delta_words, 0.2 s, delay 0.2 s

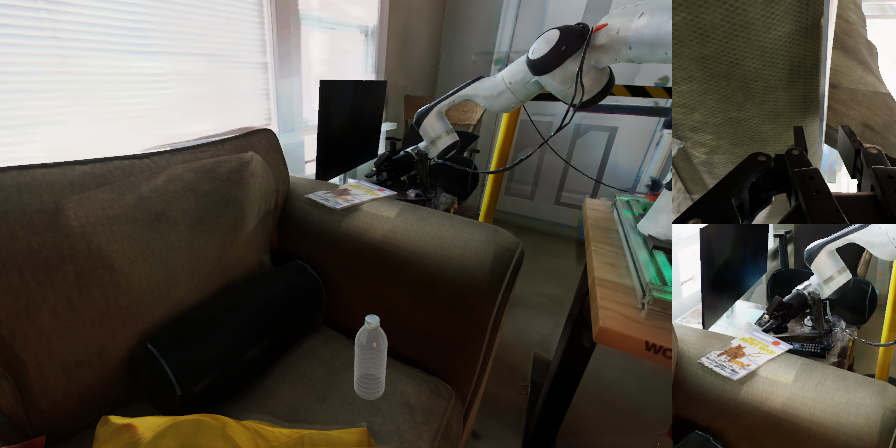R 114 316 1025, -81 22 -55, -18 -98 -13, 30. Camera 469, 0 42 91, 100 -1 0

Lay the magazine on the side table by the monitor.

R left 26 up 1 near 18 cw 1 close 1
